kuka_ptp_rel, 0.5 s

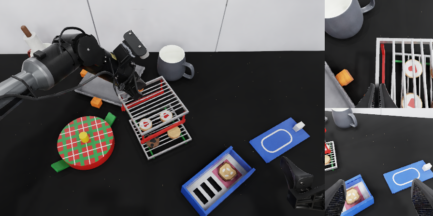R joints 7 24 -36 0 49 0, 177 -280 230, 85 13 -52, 15 -99 0, 69. L joints -29 114 -99 -19 50 42, 430 24 124, 30 -47 -83, -86 -51 -3, 4. Camera 16 -37 628, 56 0 -83, 1 -100 0

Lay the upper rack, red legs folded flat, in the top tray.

R: GRIP(69.7)
L: PTP_REL {A1 7.33, A2 3.24, A3 -8.15, A4 24.22, A5 -0.69, A6 -22.89}
L: GRIP(0.0)
